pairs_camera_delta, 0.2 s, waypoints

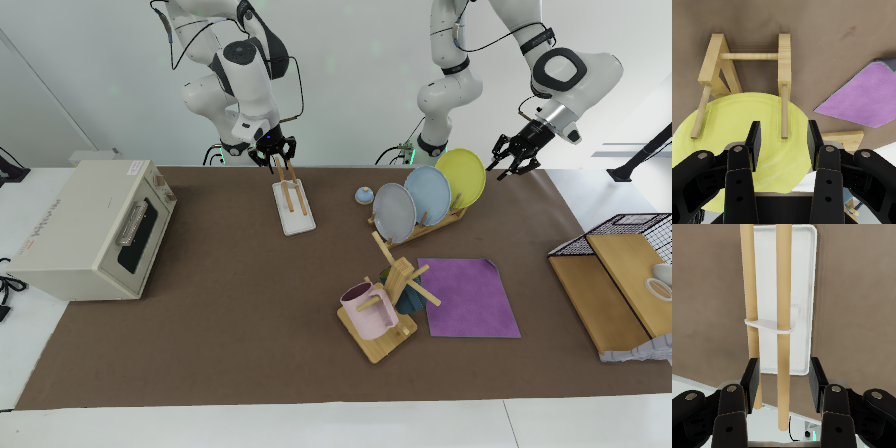R -175 -173 884, 7 56 83, -95 29 -12, 43. L 479 -155 865, -54 67 51, 43 74 -52, 41. Camera 792, 3 -59 -81

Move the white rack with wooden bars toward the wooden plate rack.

R: position x=+2 y=+14 z=+16 rotation rx=+0.1 ry=-0.1 rz=+0.1 grip=-1 | L: position x=+0 y=+0 z=+0 rotation rx=+0.1 ry=+0.0 rz=+0.0 grip=+1
